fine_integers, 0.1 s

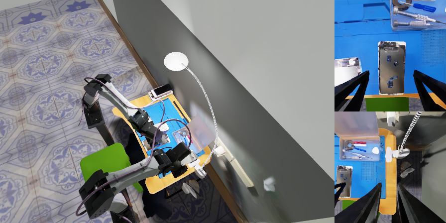R 323 -258 138, 42 5 -91, 6 -100 -3, 31. L 282 -37 57, 36 2 -93, 3 -100 -1, 85. Camera 144 -506 1074, 22 50 -84, 91 -41 0
32293,-25808,13797,-30264,-837,-6671,3128,28155,-3667,5719,-30758,-388,-5803,8546

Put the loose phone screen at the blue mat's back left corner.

32005,-25502,14091,-29960,-862,-6564,3270,27554,-3812,5246,-30938,-136,-5333,8657
